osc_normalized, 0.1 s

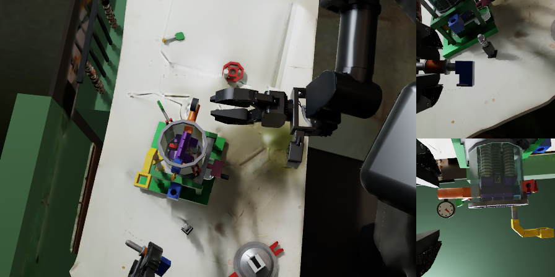R 387 -148 196, 98 20 -2, 3 -5 100, 62. L 442 195 122, 17 -60 -78, 41 77 -49, 20. Camera 304 198 1105, 8 -29 -96, -97 -26 0

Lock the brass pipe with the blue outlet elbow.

[0.000, 0.000, 0.000, 0.000, 0.000, 0.000, -0.53, -0.048, 0.001, 0.029, -0.065, 0.006, 0.091, 0.85]
